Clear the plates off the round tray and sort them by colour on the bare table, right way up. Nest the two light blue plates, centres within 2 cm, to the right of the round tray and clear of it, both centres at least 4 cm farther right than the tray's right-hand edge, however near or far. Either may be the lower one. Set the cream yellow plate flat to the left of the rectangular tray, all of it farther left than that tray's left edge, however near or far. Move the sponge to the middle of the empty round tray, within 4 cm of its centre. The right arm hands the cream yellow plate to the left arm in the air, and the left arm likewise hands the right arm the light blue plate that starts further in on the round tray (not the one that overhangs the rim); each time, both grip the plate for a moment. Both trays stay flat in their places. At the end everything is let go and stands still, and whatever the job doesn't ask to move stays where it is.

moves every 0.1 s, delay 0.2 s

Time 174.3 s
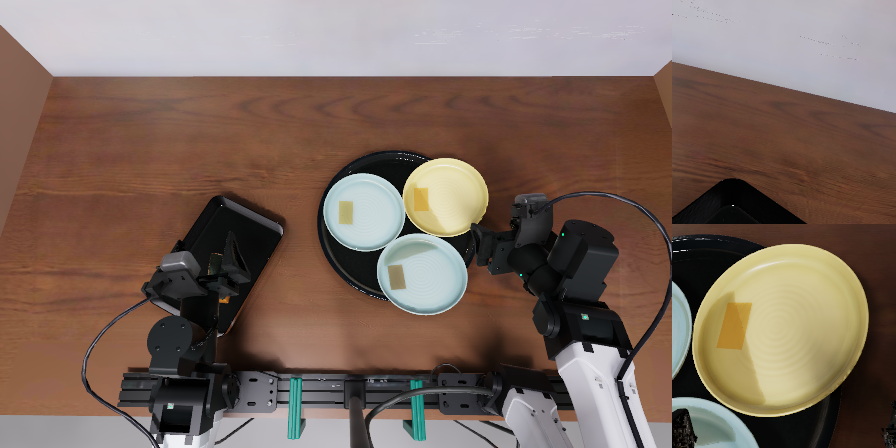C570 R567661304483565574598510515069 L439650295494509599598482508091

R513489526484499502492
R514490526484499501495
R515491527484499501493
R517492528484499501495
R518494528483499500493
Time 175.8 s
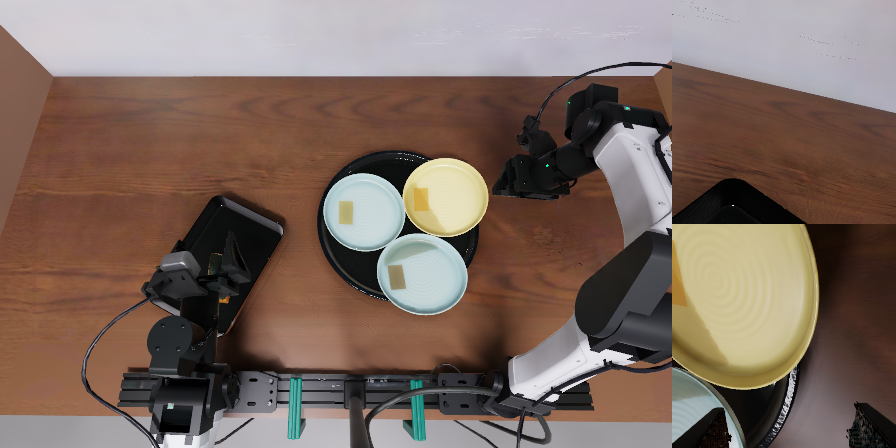C570 R579668321474596508596526499043 L439650295494509599598482508091

R502505509
R501507509500500499500
R501504509
R501502508
R501499508
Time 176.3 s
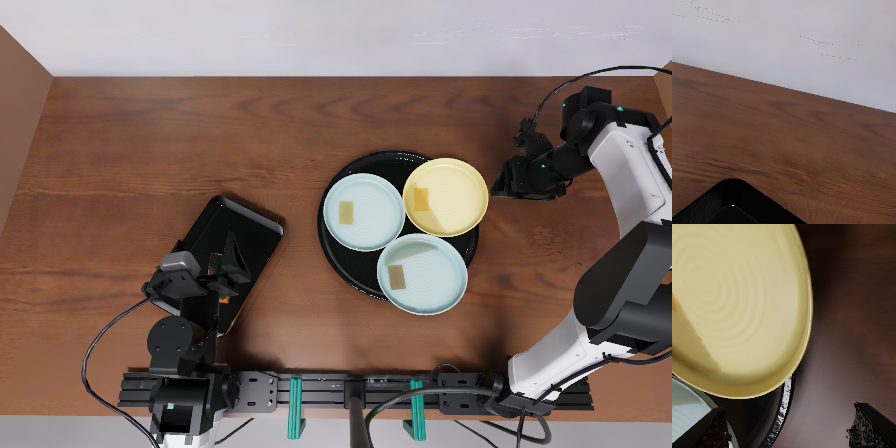C570 R579671322474596507596526498043 L439650295494509599598482508091

R500498508
R501498508
R501498508
R500498508
R500498506
R500499503
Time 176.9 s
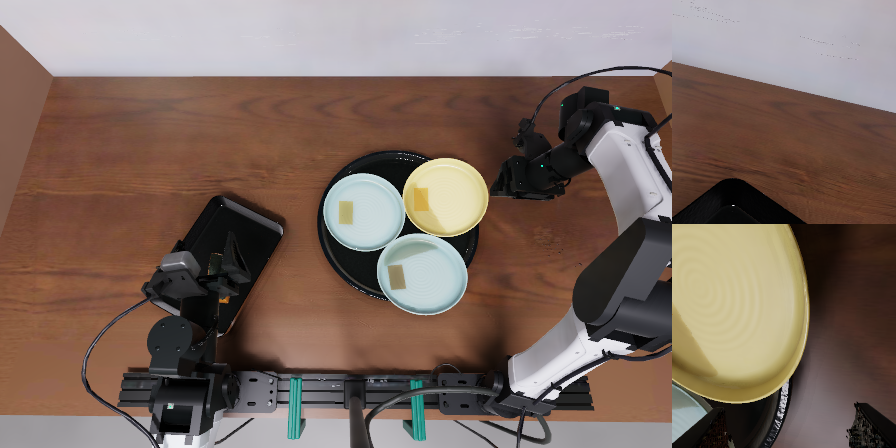C570 R579671323475596507597526499043 L439650295494509599598482508091

hold
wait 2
R501512506 L503500500497500499500
R502523512502500501500 L506501501493501497500
R500533511 L507499501491501496495
R497536505 L506489501492500495495
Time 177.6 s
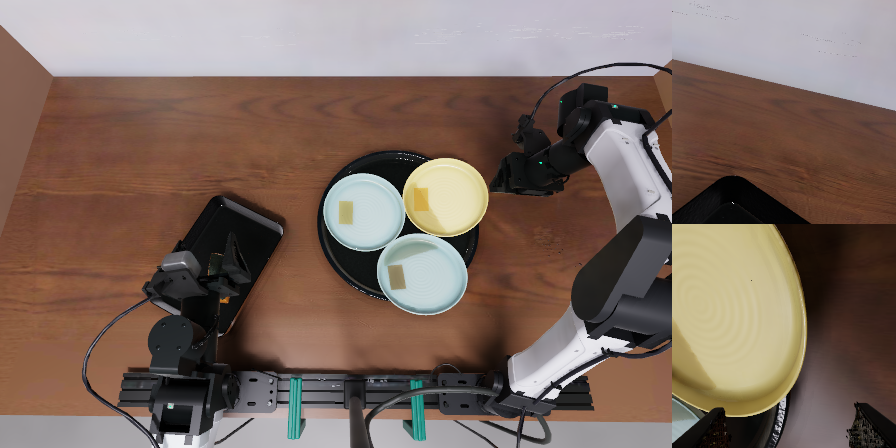C570 R580674327476596511597524500043 L440654295495514599598481508091

R492537497497500503500 L507480501495500494495
R489538493496500503500 L507480502495500494500
R488531490496500503500 L507482502494500494500
R489525490495500503500 L507482502494500494500
R491516490496500503500 L508481503494500494500
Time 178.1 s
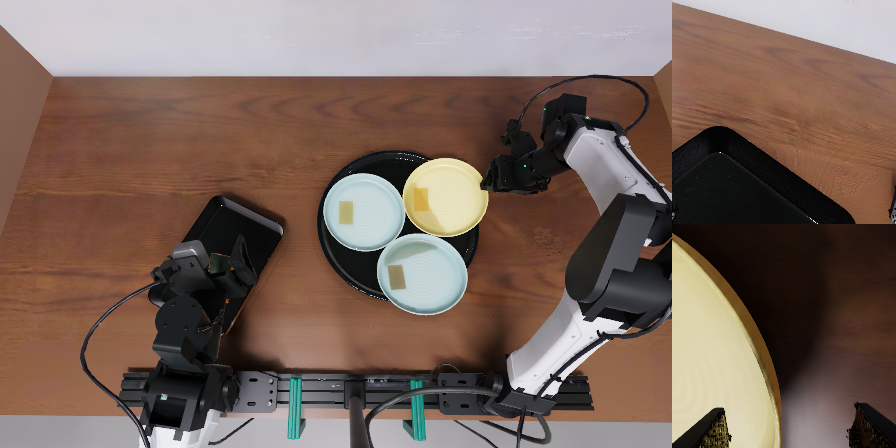C570 R580685332476596514597524500043 L443656295498530595597478509085

R493511490496500502500 L508481503495500493500
R494508489497500502500 L509482504495500493493
R495508490497500502500 L509482504494500493493
R496508489497500502500 L510482504494501494495
R496507490497500502500 L511482504494501493500
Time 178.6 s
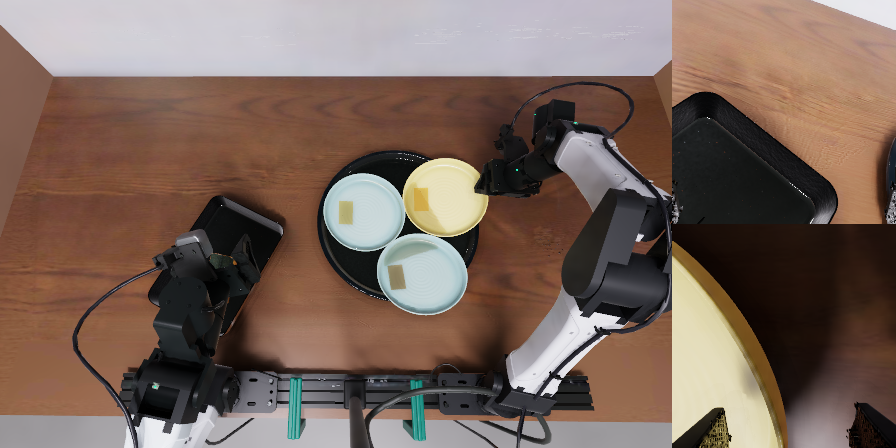C570 R578688332476596513597524500043 L446656295501544590596473512080

R496505492497500502500 L512482505494502493500
R497501496 L513483505494502493500
R498501497499500502460 L514483505494503492495
R498501497499500501460 L515483505494503492495
R499501498499500501481 L515483505494503492495
